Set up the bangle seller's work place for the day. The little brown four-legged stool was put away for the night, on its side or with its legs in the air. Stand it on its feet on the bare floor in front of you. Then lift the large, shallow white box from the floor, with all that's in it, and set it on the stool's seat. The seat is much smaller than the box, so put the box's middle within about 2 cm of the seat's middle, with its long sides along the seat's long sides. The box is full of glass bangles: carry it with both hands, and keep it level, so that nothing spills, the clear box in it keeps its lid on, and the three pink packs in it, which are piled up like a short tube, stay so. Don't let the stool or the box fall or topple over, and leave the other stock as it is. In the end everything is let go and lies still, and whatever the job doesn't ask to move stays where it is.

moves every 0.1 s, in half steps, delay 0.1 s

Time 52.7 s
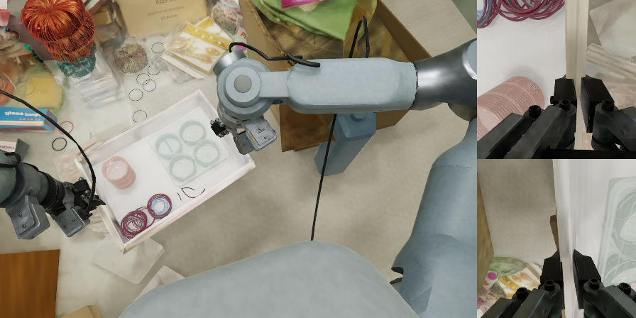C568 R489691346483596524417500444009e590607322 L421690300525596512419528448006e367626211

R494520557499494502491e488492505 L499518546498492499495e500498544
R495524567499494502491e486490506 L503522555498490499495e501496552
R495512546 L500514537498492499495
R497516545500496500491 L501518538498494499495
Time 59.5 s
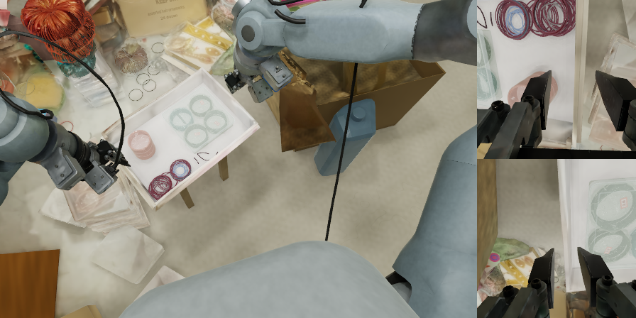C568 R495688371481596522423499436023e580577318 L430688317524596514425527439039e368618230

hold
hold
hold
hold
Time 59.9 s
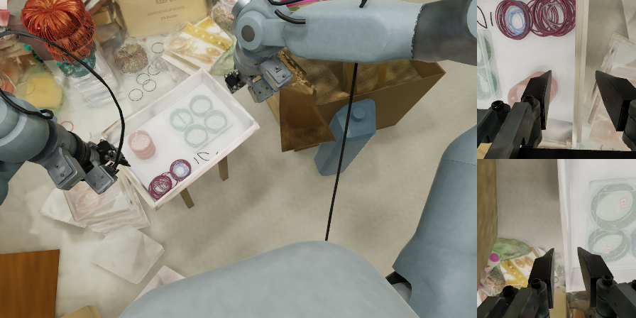C568 R495688371481596522423499436023e580577318 L430688317524596514425527439039e368618230

done
